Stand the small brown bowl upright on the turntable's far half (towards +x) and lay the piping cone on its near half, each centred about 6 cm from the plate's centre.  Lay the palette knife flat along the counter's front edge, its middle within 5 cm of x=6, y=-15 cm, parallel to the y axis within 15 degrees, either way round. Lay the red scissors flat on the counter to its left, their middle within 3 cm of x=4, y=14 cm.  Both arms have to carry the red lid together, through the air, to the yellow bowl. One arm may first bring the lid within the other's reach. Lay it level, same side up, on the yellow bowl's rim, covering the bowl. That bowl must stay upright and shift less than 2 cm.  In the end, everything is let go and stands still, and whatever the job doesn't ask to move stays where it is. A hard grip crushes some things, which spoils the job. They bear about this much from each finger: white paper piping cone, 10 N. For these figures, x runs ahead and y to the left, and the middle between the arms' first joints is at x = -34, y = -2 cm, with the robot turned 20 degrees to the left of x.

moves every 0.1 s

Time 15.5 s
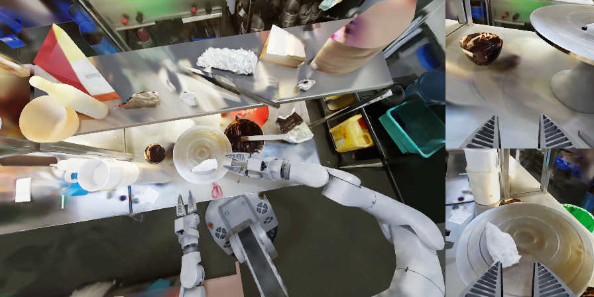C582 R503673258420558517519498598038e638636200 L448710219475557578593493535048e485655071

R512509492498505505500 L478496511
R514503497499507508500 L473497514500500498500
R517505496499508509500 L467495517
R512507494498505506500 L477496513
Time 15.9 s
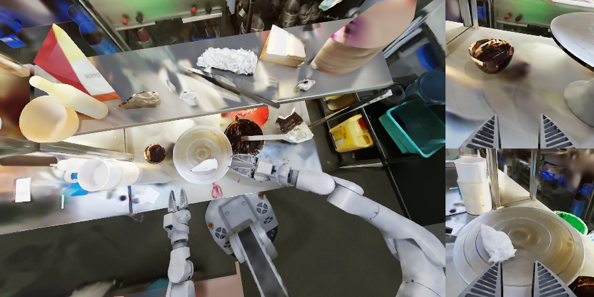C582 R509674258417550524528501596038e644639186 L438709224475557578593491536048e479657077

R512505495498506506500 L478497514501500499500
R515500500500508508500 L474499517
R517502497499508509500 L468498520501500498500
R512503497499506506500 L477497514
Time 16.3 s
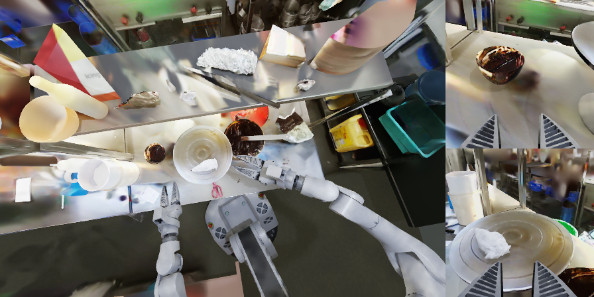C582 R514674258415541532537504593038e647641171 L427708230476557579593489536048e473658084

R512502498499506506500 L477498515
R515499501500507508500 L474500518501500498500e486501522
R517500501500508509500 L468499521e484500526
R513501500500506507500 L478499515
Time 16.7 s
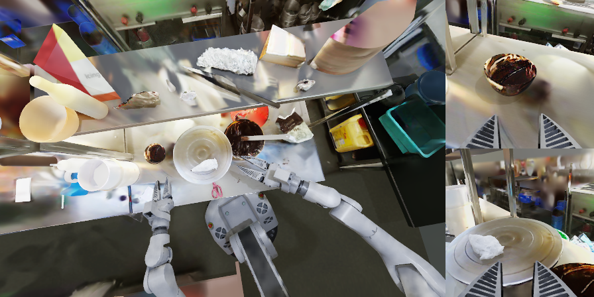C582 R520674258414532540545508589038e647642159 L418709237477556579593487536048e467658092

R513500500499506507500 L478498516501499499500
R515500500499508508500 L471499519
R517501500500509509500 L467497522
R512502500500506507500 L476496516501500499500
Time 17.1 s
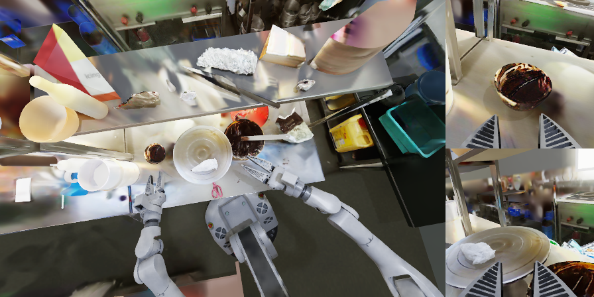C582 R525674259416523549552513584038e645643147 L408709244477556579592486536048e461657101

R512502501499506507500 L477497516
R514501501500508508500 L473498519501499499500
R516502501500509509500 L469497522
R512502501500506506500 L479497515
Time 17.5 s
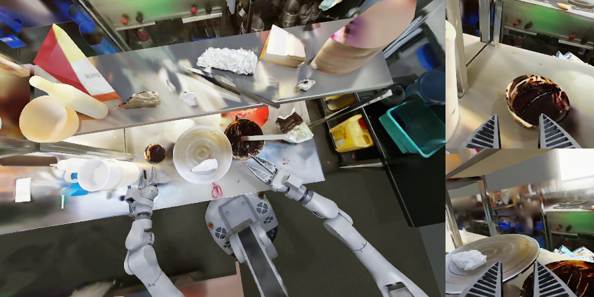C582 R531674260419515557559519579038e641644138 L398710251477556580591484537048e455654109

R515503503500508509500 L478497515501500499500
R520504505500511513500 L475499518
R525506507500514514500 L480497513
R524505509500514515500 L492496505
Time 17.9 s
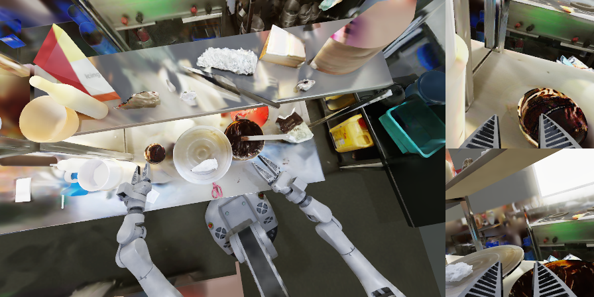C582 R539677262427502569566529569038e632647129 L391709256478556580591483537048e450651115

R523506510501514515500
R523507512501514515500
R523507512500514516500
R523507512500514516500e456513495
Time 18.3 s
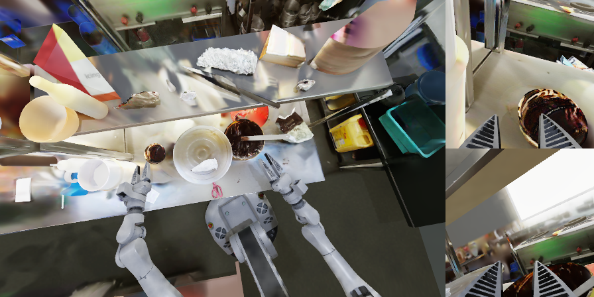C582 R548681265442489581570543556038e617651125 L391709256478556580591483537048e450651115

R522508512501515515500e454513499
R522508512501515515500
R521507512501514515500
R521507512501514515500
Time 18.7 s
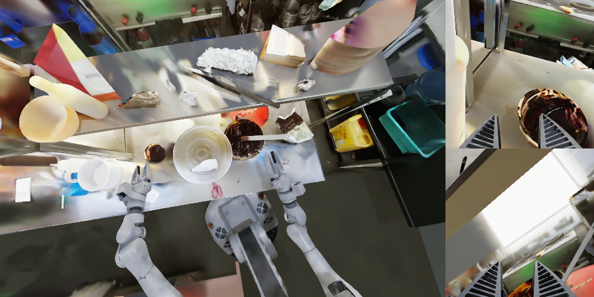C582 R558685269463478590570557542038e601656126 L391709256478556580591483537048e450650115

R521508512501514515500
R520508511501514515500
R521508511501514515500
R521507511500514514500
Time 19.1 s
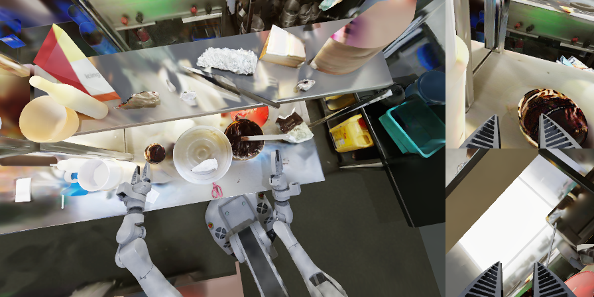C582 R566689273486473595563571530038e587658132 L391709256478556580591483537048e450650115

R513504508500509509500e489504513
R511503507501507507500e496505513
R513503507501507506500
R509502506501506507500
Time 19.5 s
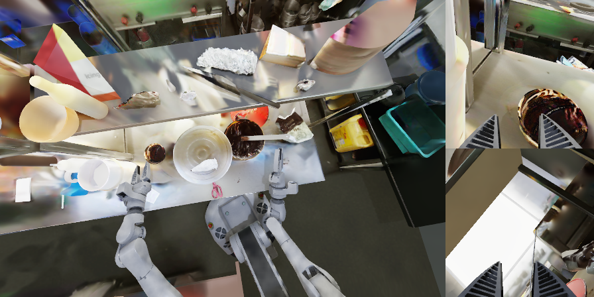C582 R571692275499472596558578524038e582659137 L391709256478556580591483537048e450651115

R508502505501505506500
R507501504500504504500
R506501503500504503500e504503506
R508502503500504503500e505504507
